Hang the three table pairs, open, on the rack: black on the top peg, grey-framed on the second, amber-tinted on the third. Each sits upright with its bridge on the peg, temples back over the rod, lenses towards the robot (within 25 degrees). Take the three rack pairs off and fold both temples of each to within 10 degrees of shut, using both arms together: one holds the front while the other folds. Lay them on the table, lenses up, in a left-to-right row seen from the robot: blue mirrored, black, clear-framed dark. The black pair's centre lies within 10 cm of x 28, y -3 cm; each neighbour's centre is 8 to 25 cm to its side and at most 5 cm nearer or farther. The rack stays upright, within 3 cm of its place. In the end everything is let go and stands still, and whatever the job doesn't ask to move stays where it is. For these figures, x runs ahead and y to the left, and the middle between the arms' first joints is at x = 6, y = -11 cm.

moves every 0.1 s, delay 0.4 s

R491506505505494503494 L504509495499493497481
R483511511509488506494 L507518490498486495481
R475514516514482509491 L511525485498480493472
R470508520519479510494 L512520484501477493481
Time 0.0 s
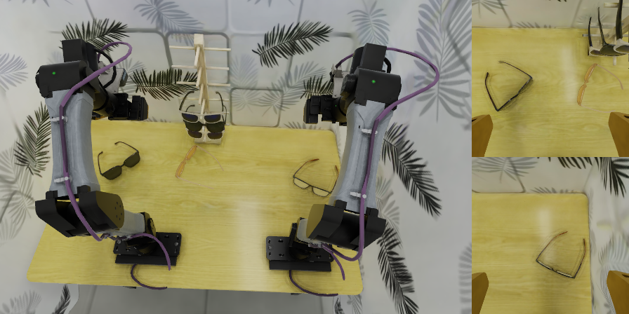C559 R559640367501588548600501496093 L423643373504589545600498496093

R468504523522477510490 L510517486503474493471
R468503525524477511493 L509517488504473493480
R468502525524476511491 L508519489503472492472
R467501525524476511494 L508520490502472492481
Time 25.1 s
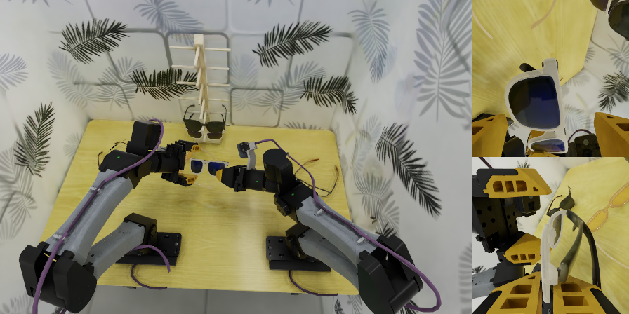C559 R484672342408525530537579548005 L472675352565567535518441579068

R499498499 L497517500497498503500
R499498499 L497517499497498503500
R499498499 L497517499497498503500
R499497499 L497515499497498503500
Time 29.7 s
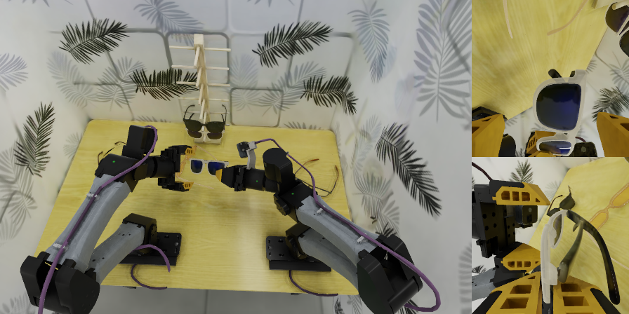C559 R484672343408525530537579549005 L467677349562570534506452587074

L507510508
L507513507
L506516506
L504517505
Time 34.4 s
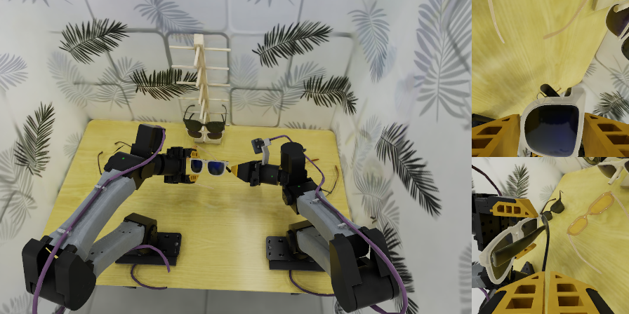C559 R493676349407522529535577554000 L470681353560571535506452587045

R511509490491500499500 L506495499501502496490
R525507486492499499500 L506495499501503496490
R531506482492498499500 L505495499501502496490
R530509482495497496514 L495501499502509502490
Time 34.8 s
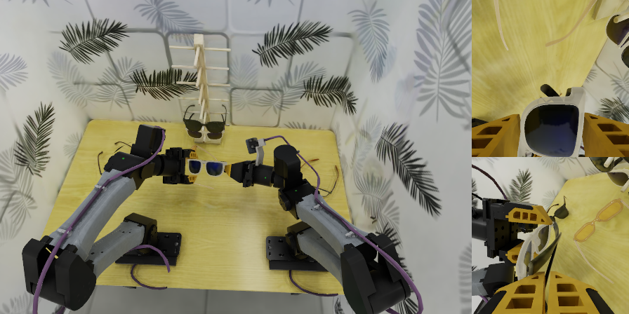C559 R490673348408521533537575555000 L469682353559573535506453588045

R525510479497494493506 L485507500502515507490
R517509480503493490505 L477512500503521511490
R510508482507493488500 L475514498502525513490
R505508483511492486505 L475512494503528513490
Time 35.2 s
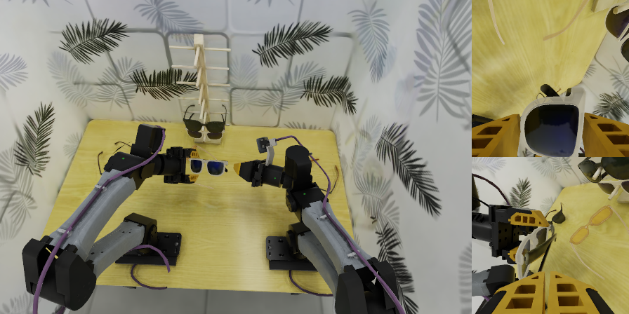C559 R498670348409519538539574555002 L470681353562570535507451587045

R505507487512494485500 L475511491503530513490
R506504490514496485505 L475510490504530513490
R507505492515497485500 L475511489503530513490
R509506495515499484505 L473512488502530513490
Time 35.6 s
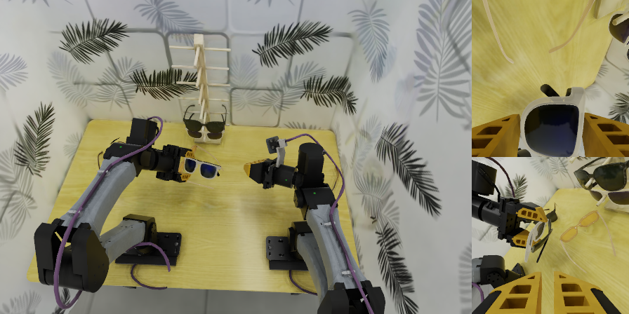C559 R504668346411523539544563564006 L464685355561575527524451584045

R510506497515500484500 L471513489501529514490
R510505497515501484506 L469514489500529516490
R511505497516501484500 L468514488500529517490
R511506498516501484506 L466514488499528517490
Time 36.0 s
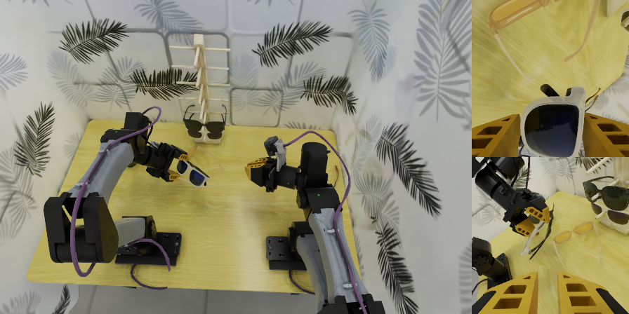C559 R505664344412525540547539579012 L457688356558580516550450570045

R511506499515501483500 L465514488499528518490
R510505498515501483506 L464514487498528518490
R510504498516501484500 L464514487498528518490
R511504498516501484505 L463514487497528517490
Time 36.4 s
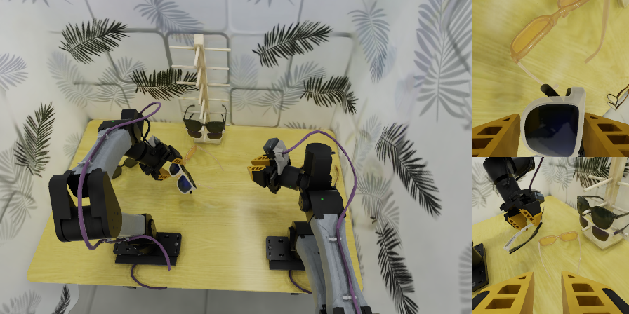C559 R508661343416526547550508586019 L449692356550587506574454549045

R511505499516502484500 L463513487497528517490
R508507499509502488500 L464514487496527517490
R505510499502502493500 L465514487496526517490
R504513500496502496500 L470519488495521515490
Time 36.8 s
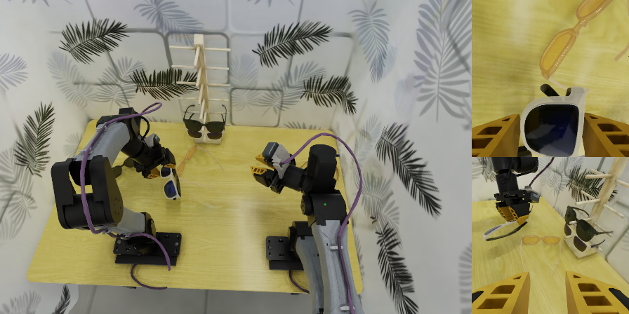C559 R510658343419526552549483585025 L442696357539592501588462529045

R504514499494502498500 L474522490495516512490
R504513499493502499500 L479522489495511509490
R503513499492503500500 L483522486493507507490
R502512498492502500500 L487519486493504506490
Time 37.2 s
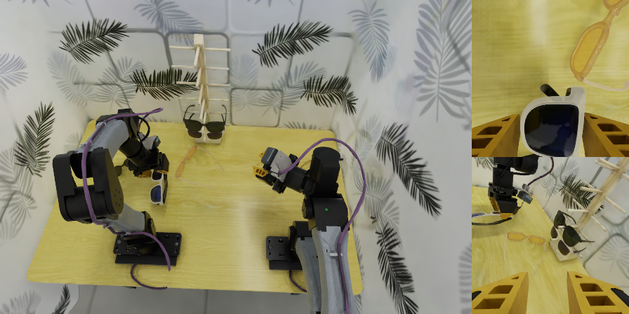C559 R511656343421524556547464581027 L435700356527596496596473506045

R501509499494501500500 L489518487493503505490
R500507499495501501500 L490516486492502505490
R500504500 L490516486492501505490
R500502501 L490515485492501505490
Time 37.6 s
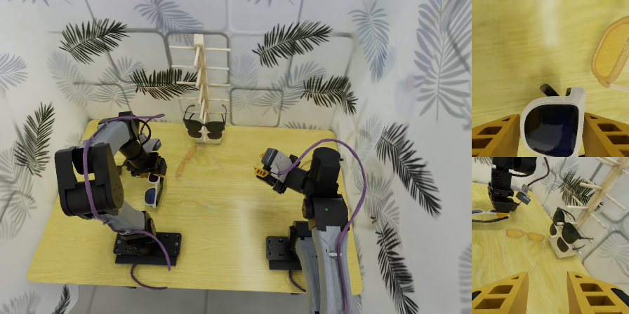C559 R512658343422526557547464580027 L432705357521598496598479496045

L491515484492501504490
L491513484491501504490
L491510485491501504490
L491508484491501504490
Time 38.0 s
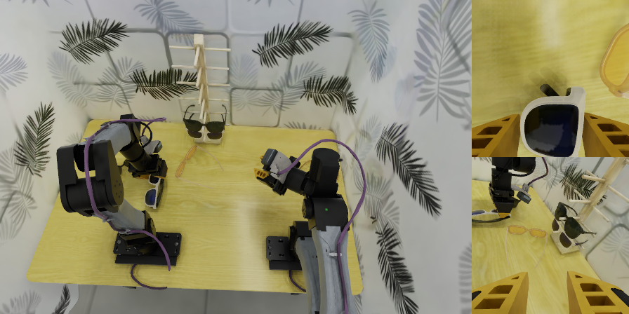C559 R512659343423528557548467581027 L431709357520598496598479494045

L491507484491501504490
L491506483491501504490
L491506482491501504490
L493505483492501503490
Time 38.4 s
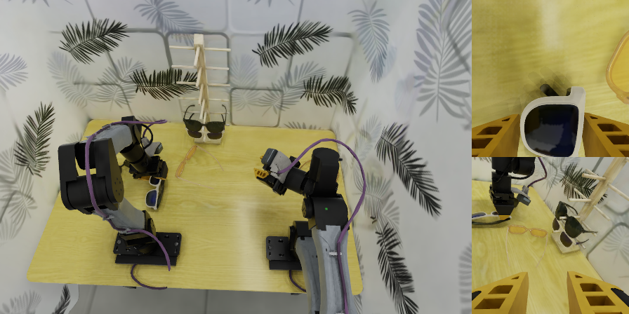C559 R512659343423529557548468582027 L431711357520598496598480494045

L495502485493501502490
L498501488494500501490
L500500492496500501490
L500499496
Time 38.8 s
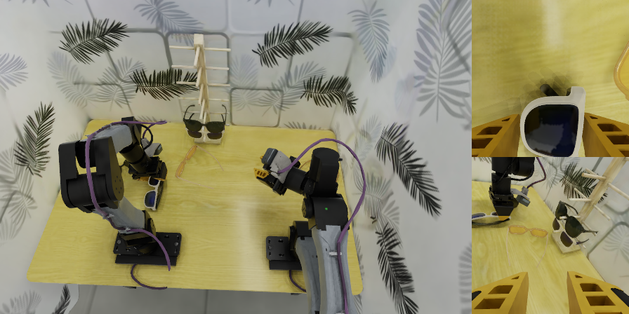C559 R512659343423529557548469582027 L430712356518598494598481494045

hold
hold
hold
hold
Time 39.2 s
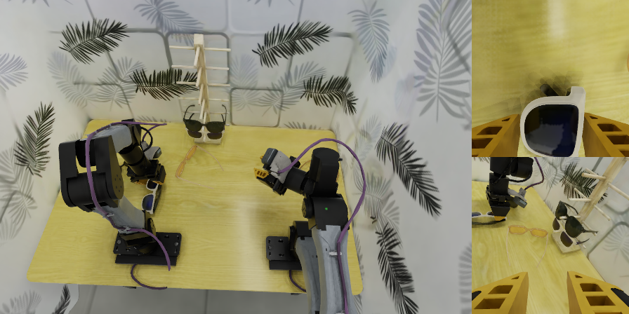C559 R512659343423529557549469582027 L429713353517598489598483494045

L501500502
L501500502
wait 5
L500500502501500499517
L500500502501499499517
L501500502501500499512
L501500502
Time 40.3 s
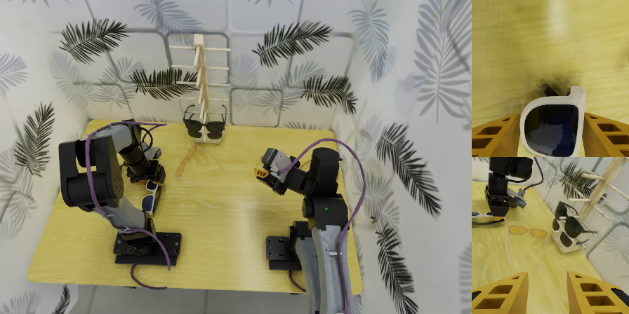C559 R512659343423529557549468582027 L429713353516598488598483495045

hold
hold
hold
hold
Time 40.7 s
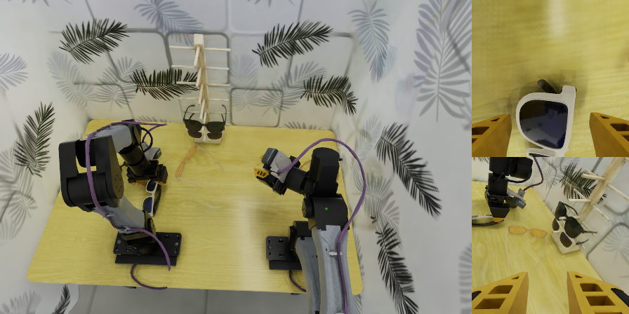C559 R512659343423529557548468581027 L429713353516598488598483495061

L501478502
L501457502
L506448504505501500500
L511449502508503501500
L520467499511506501490
L527482501514508501490
L530492506518509502488
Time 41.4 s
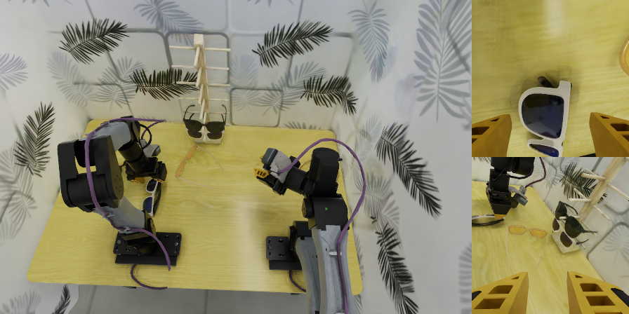C559 R512659343423529557549468582027 L428708355516598489598483494061

L529497511522508502493
L518498513518504502500
L514497518519503502493
L513496520519503503493
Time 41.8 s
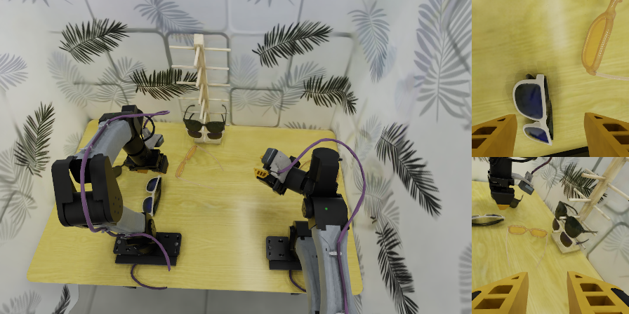C559 R512659343423529557549468582027 L434698356514599500598486485050

L514497518520504503500
L509495517517502503500
L506494517516501503493
L505494517515501503493
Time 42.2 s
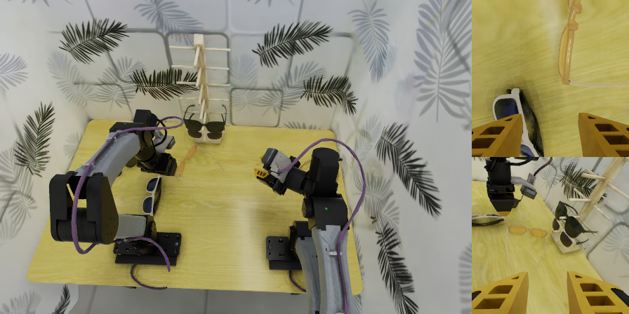C559 R512659343423529557549468582027 L442699357514598513596489474039

L506494515515501503500
L506493515515501502500
L506493516515501502500
L506493516515501502500
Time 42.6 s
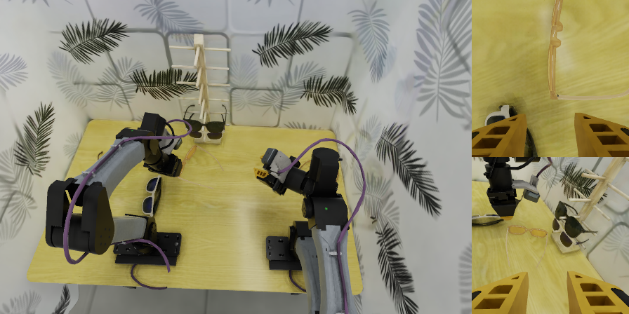C559 R512659343423529557549468582027 L446700359515597521595492469034

L505493515514500502500
L502492513512499502500
L500491513510498501500
L499491512509498501500
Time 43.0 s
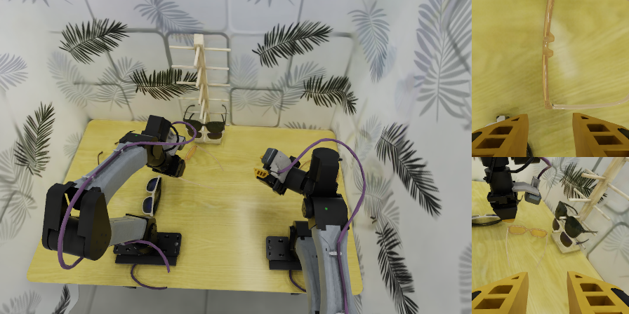C559 R512659343423529557549468582027 L448700361514595527594496465032

L499491510509499501500
L499491510508499501500
L499493508507499501500
L499496506504499501500
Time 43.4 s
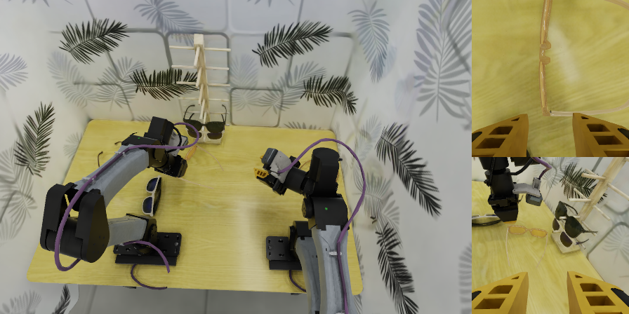C559 R512659343423529557549468582027 L449700362514594530593498464032

L500499503
hold
hold
hold
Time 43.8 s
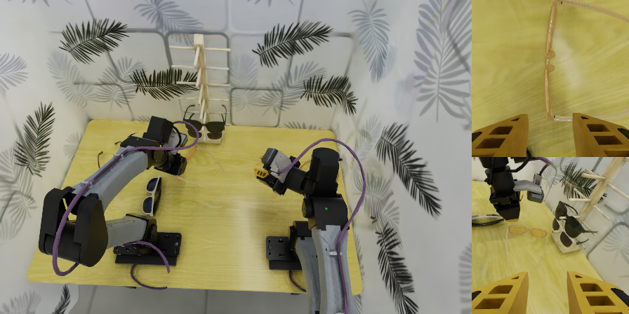C559 R512659343423529557549468582027 L449698364513592536594501465032

hold
L502511504500500501500
L503521508
L503521508
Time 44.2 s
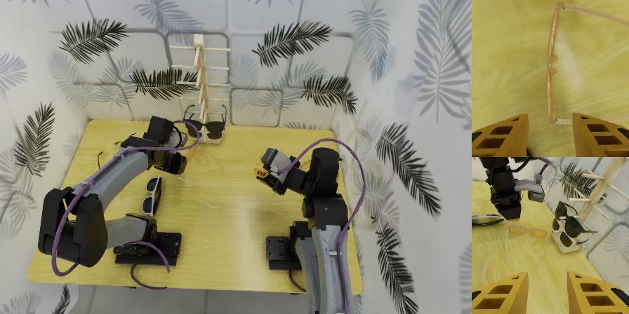C559 R512659343423529557549468582027 L449698365512592537594502465032

L502522510
L503517512502500500500
L503517512
L503514509
L503512508
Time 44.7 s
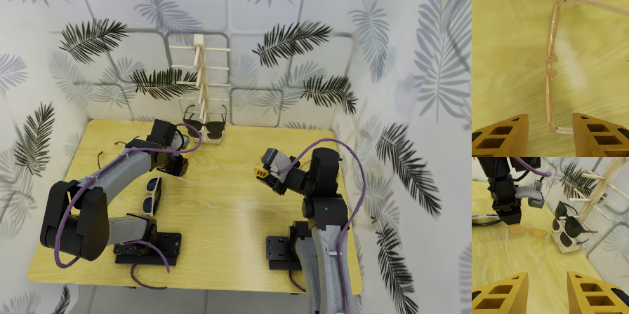C559 R512659343423529557549468582027 L450704366511592537594502465032

L502511507
L502512506
L501513505
L501513504
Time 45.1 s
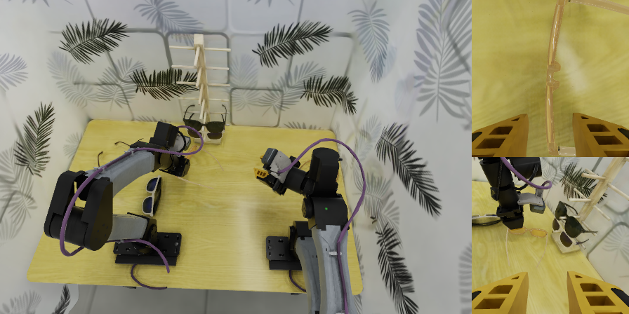C559 R512659343423529557549468582027 L450707368511592539594503465032

L501513504
L501510503
L500508502
L500506501
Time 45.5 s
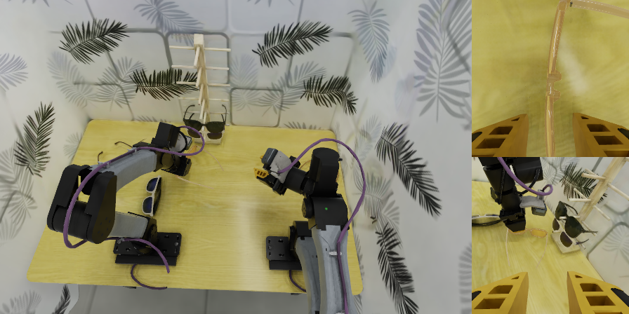C559 R512659343423529557548468582027 L451710370512591540594503465032

L500506499
L499507499
L499507498497500501500
L499506498
